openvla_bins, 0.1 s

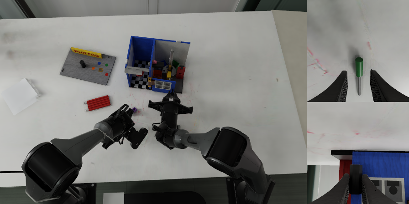R 72 -24 976, 12 -63 77, -99 -15 4, 16. L -135 110 934, -19 23 95, -55 78 -30, 28. Camera 957, 1 -35 -94

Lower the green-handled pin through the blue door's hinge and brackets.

128 128 128 128 128 128 0 128 129 130 128 128 128 73
